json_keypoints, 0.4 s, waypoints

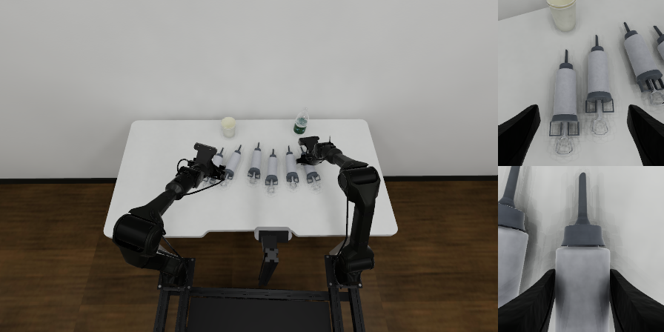R 459 -229 26, 30 7 -95, 19 -98 -1, 43. L 364 175 176, 64 -23 -73, -33 -94 1, 79. Camera -164 45 1079, 50 -1 -87, -1 -100 0
{"right": {"points": [422.6, -237.1, 140.4, 453.1, -197.8, 26.8, 465.2, -259.8, 26.1]}, "left": {"points": [287.4, 203.5, 264.3, 347.4, 128.7, 176.8, 380.4, 222.2, 175.7]}}

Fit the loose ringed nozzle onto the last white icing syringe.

{"right": {"points": [423.3, -235.4, 136.0, 453.8, -203.4, 21.6, 463.8, -253.0, 21.6]}, "left": {"points": [287.4, 203.5, 264.3, 347.3, 128.5, 176.8, 380.4, 222.4, 175.7]}}
